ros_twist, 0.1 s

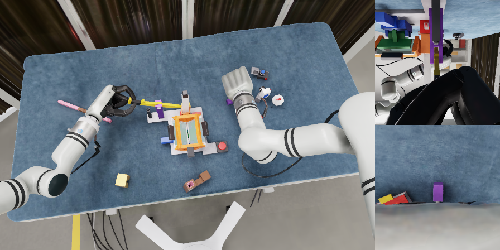R 500 -202 45, 0 0 -100, 99 17 0, 24, tips -17 97 108, -35 118 134, -30 86 77, -42 86 60, -61 81 54. L 480 115 122, 0 -98 -17, 100 0 1, 7, tips 7 96 104, 32 107 136, 31 83 84, 45 84 67, 61 81 58. Camera 147 10 760, 35 -5 -93, -14 -99 0

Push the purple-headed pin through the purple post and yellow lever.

right_twist: {linear: {x: -0.005, y: 0.001, z: -0.014}, angular: {x: 0.00, y: 0.00, z: 0.00}}
right_gripper: {position: 0.032}
right_thumb: {thumb_x: 0.000, thumb_y: 0.000, thumb_z: 0.000}
right_index: {index_x: 0.000, index_y: 0.000, index_z: 0.000}
right_middle: {middle_x: 0.000, middle_y: 0.000, middle_z: 0.000}
right_ring: {ring_x: 0.000, ring_y: 0.000, ring_z: 0.000}
right_little: {little_x: 0.000, little_y: 0.000, little_z: 0.000}
left_twist: {linear: {x: 0.000, y: 0.000, z: 0.000}, angular: {x: 0.00, y: 0.00, z: 0.00}}
left_gripper: {position: 0.000}
left_thumb: {thumb_x: 0.000, thumb_y: 0.000, thumb_z: 0.000}
left_index: {index_x: 0.000, index_y: 0.000, index_z: 0.000}
left_middle: {middle_x: 0.000, middle_y: 0.000, middle_z: 0.000}
left_ring: {ring_x: 0.000, ring_y: 0.000, ring_z: 0.000}
left_little: {little_x: 0.000, little_y: 0.000, little_z: 0.000}
